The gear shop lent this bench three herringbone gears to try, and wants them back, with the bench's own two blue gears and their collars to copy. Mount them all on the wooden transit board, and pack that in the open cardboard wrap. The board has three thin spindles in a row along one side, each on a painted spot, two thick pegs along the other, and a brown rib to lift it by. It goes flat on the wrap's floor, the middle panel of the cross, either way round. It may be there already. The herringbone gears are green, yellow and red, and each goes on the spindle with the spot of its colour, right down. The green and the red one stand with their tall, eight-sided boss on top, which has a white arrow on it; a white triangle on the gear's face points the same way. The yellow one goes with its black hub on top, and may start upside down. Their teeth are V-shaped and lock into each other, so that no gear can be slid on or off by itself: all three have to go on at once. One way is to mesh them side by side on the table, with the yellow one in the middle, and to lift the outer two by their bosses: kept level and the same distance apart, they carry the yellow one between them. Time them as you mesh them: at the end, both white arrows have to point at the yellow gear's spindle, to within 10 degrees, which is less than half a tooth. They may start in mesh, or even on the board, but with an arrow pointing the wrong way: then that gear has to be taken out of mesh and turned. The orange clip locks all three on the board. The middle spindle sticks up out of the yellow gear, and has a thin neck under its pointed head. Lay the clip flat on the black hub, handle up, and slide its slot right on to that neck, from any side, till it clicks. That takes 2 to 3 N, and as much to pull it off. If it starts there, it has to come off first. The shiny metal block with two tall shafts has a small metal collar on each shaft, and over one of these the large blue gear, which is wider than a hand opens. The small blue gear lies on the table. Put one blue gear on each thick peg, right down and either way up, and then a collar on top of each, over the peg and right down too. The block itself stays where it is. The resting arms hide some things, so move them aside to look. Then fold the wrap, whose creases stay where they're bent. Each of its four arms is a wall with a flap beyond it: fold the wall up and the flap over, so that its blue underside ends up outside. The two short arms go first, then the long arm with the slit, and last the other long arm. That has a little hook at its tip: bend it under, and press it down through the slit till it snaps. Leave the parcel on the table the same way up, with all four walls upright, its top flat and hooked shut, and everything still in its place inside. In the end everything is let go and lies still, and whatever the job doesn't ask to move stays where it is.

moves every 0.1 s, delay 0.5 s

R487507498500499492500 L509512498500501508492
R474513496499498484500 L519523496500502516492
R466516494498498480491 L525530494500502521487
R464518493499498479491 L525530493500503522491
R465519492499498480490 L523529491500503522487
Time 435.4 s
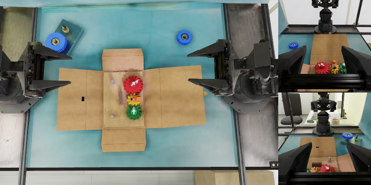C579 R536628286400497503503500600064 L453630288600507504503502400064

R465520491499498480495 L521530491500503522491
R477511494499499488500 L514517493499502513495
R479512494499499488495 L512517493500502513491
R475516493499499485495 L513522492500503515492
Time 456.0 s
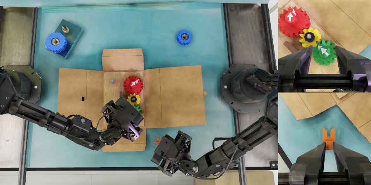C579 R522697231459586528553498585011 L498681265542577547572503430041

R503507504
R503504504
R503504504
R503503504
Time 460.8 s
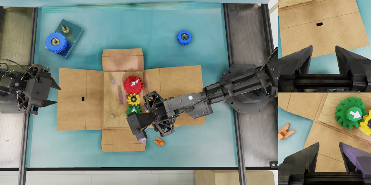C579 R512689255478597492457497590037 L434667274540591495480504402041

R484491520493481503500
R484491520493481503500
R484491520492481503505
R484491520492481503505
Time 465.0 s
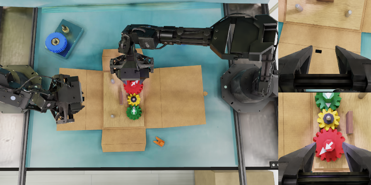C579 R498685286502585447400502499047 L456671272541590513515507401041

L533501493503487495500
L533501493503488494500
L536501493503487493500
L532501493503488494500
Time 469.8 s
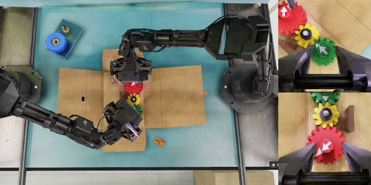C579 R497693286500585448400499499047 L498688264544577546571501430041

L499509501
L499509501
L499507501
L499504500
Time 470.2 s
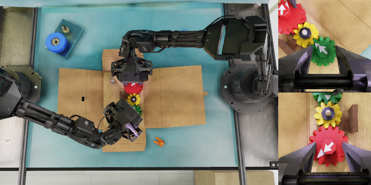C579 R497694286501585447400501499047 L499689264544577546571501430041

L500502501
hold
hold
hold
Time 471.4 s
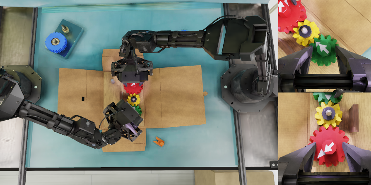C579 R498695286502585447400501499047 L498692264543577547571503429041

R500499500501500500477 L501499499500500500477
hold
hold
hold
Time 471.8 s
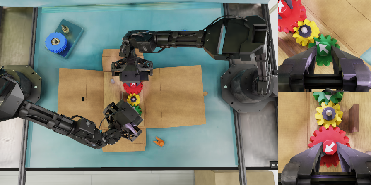C579 R498695286501585447400501499024 L498692264543577547571503430023

hold
hold
hold
R501500507501500500490 L499499494499501499490
R502500517503501500490 L498499487498502499490
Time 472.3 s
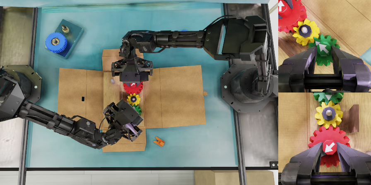C579 R498695286501585447400501499024 L498692264543577547571503430023

R499497508501501501490 L500495494499501499490
R497494499499500502490 L502493501500499499490
R495490492497500502490 L504490506500498498490
R493485486497499503490 L506487511500498497490
R494486495499500503490 L504488503499500497490
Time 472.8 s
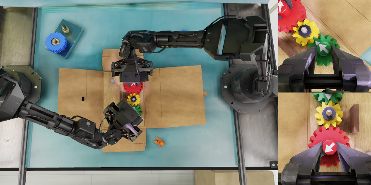C579 R498695286501585448400501499024 L498692264543577547571503430023

R495488505501500503490 L503488496498501497490
R496490511502500503490 L502488490497501497490
R497493517503501502490 L500489486497502498490
R495490508501501503490 L501489493498501498490
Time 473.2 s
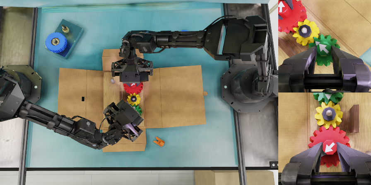C579 R498695286501585448400501499024 L498691264543577547572503430023

R493488499499500503490 L503487499499500497490
R493486492497500503490 L505485504499500497490
R492485486496500504490 L506485510500499497490
R493487494498500503490 L504485502499500497490
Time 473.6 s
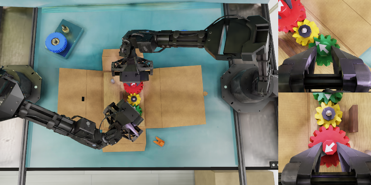C579 R498694286502585448400501499024 L498691264543577547572503430023

R495490505501501503490 L502487496498500497490
R497491511502501502490 L501488491498501498490
R498493516504501502490 L499489485497502498490
R496490507501501502490 L501488493498501498490
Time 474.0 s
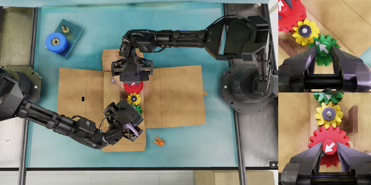C579 R498693286502585447400501499024 L498690264543577547571503430023

R494488499499500503490 L503487498499500497490
R493487493497500503490 L504486504500499497490
R492484487496500504490 L505485508500499497490
R493487496498500503490 L503486503
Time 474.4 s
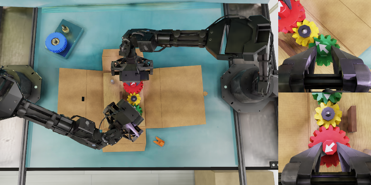C579 R498692286501585448400501499024 L499689264543577547571503430023

R495489504501501503490 L501487495498501497490
R496490510502501502490 L500488491498502498490
R497492515503501502490 L499489486497503498490
R496491507501500502490 L500488493498501498490
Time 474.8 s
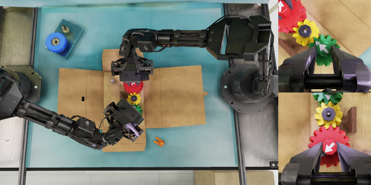C579 R498691286502585448400501498024 L499688265543577547572503430023

R494489499499500503490 L502487498498500497490
R493486493497500503490 L503485503499500497490
R492485487496500503490 L504485508500499497490
R493487495498500503490 L503487502
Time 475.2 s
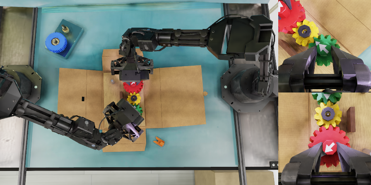C579 R498690286501585448400501499024 L499687265543577547572503430023

R494488504501501503490 L501488496499501498490
R496489509502501503490 L500488491498501498490
R497490514503501503490 L499489487497502498490
R496490507501501503490 L501487493498501498490
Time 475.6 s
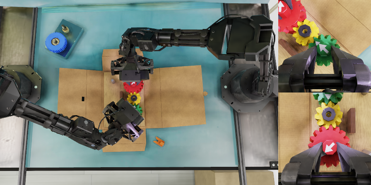C579 R498690286502585448400501499024 L499686265543577547572503430023

R494488498499500503490 L502486499498500497490
R494486494498500503490 L504485502499500497490
R493485491497500503490 L504485505500500497490
R493487489497500503490 L504487506
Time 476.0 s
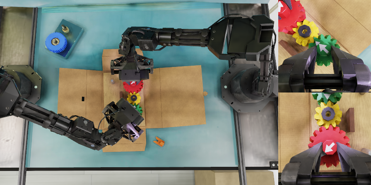C579 R498689286501585448400501499024 L499686265543577547572503430023

R494489494498500503490 L503489504
R496491499499500502490 L502490501
R496492499 L501492500
R496493500 L500492500499500499490
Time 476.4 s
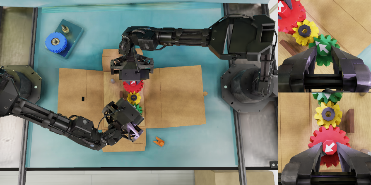C579 R498688286501585448400501499024 L499684265543577547572503430023

R497493501500500502490 L500492498
R497494501 L500492498
R498494502500500501490 L500492498
R498494501 L499493498
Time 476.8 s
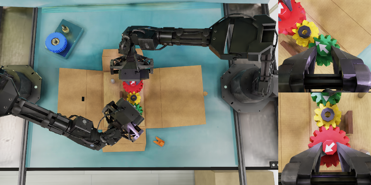C579 R497687286501585447400500500024 L499684265543577547571503430023

R497494501 L500493498
R497494501 L500493498499500499490
R497494501 L499493498
R498494500499500500490 L499494499
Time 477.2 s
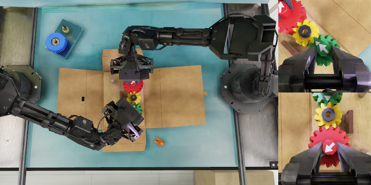C579 R498687286501585447400501499024 L498684265543577547571504430023

R498495500 L500493499
R498497500 L500495499
R498498500 L499497500
L499498500
hold
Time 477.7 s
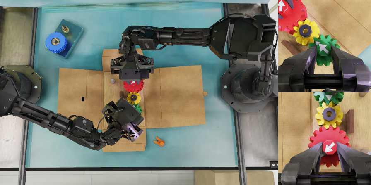C579 R498687286502585448400501499024 L498684265542577548572504430023

hold
L499502501
L499502501
L499501501
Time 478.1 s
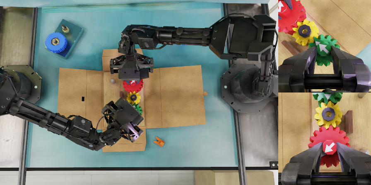C579 R498686286501585447400501499024 L498682264543577547572502430023

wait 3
R499495495499499500490 L501496504501497501490
R499491491499497501490 L501491507501495501490
R499486489498497501490 L502487508501495501490
R499483488 L504484508501497500490
R500478488 L504479509
R500474489 L504475508
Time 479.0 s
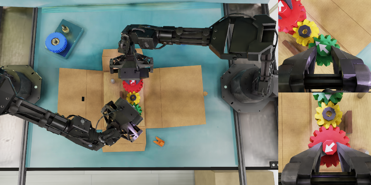C579 R497685286501585447400501499024 L498682265543577547572503430023

R500472493498500500490 L503472512501499500490
R500471497499501501490 L503471516
R502475505499505501490 L501477524500504500490
R504480512499508501490 L500481532500507500490
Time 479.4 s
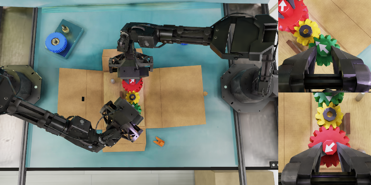C579 R497682286502584446400501498024 L497679265541577549573504432023

R505488518499512500490 L497489538500510500490
R506495519499513500490 L495496539501511501490
R507499519498514500490 L494501540501512501490
R506500518498514500490 L494502540501512501490
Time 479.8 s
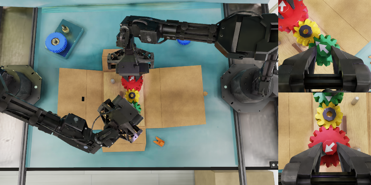C579 R497673286500584446400501501024 L497670266542577548571505430023

R506501517498513499490 L494503540501512501490
R506501516498513499490 L493504540500512501490
R506501515498513500490 L493504540500512501490
R505501515498514500490 L493505540500512501490
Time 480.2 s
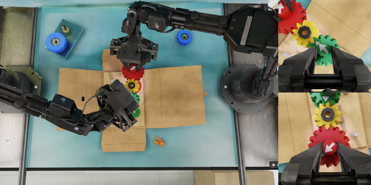C579 R498669295491584447401500516024 L496666274549577541560504420023

R504501513498514500490 L494504541499511501490
R504501513498513500490 L494504540499511500490
R503500512498513500490 L494504541498510500490
R503500511498513500490 L495503540498510500490
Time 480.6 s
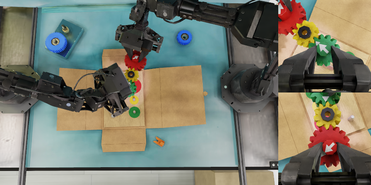C579 R499668303483584449405500532024 L494666283555577533546506411023

R502500511498513500490 L495504540497509500490
R501501511497513501490 L496504541496508499490
R501500511498513501490 L497505540495508499490
R500499510498513501490 L497508540495507500490
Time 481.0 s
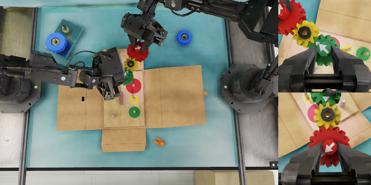C579 R501668313473584454414500551024 L491666295560577521525508403023

R499499510498513501490 L498507540495507500490
R499500510497513501490 L500506540495508499490
R499501510498513501490 L502502540495509498490
R498500511498513501490 L504500540495509498490
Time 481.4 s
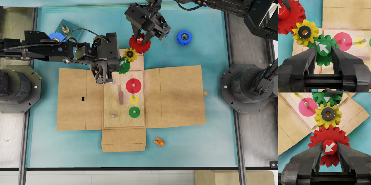C579 R502668322465584459424501566024 L489666305561579510505509400023

R497500511498513501490 L504499538495509498490
R497500511498513501490 L505499538496510498490
R497500511499513501490 L506498538496511497490
R497499512499514501490 L507498537496511497490
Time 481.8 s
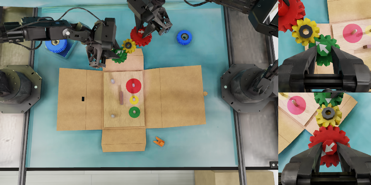C579 R503668329458584465437501578024 L486668315561579498488507401023

R496505512499513500490 L509500535497511496490
R496511512499513500490 L509501533497511496490
R495517508499510500490 L510507526497509496490
R495522504499507500490 L510511520497507496490
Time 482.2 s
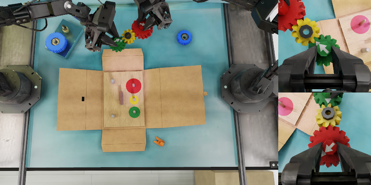C579 R503668336454584471451502587024 L485668325559579487474504404023

R495526498498504499490 L511515511497503497490
R495526495 L511515507497500497490
R495526493 L511514503498499497490
R495525494 L511515503498498496490
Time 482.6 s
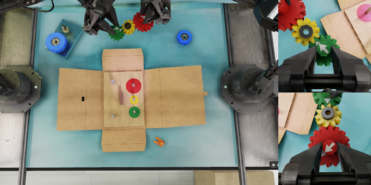C579 R504669344449584480467502595024 L484669336557579476458503409023

R494524492 L510517502498498497490
R493524490 L509519500497498497490
R493524489 L508519500497498498490
R493523489 L508519500498498498490
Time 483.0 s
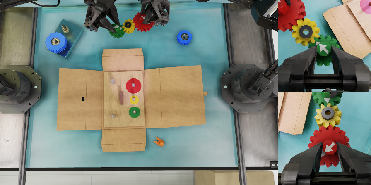C579 R504675347449584484475502597024 L484674341555579471451502413023

R493523489 L507520501498497498490
R493524490 L507521500497497498490
R494524490499499500490 L507520500497497498490
R495524490 L506520500498498498490
